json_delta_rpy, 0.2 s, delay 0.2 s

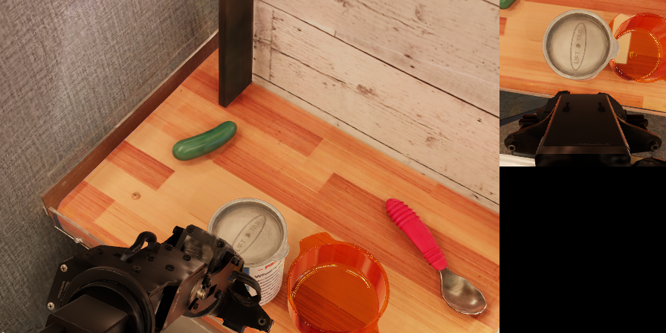R 188 45 63, 36 10 -93, 18 -98 -3, 33. Camera 0 -131 611, 46 35 -82, 61 -79 0

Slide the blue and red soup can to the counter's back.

{"arm": {"position": {"x": 1.9, "y": 0.7, "z": -4.4}, "rotation": {"roll": -0.1, "pitch": -1.2, "yaw": 2.2}, "grip": 0.57}}
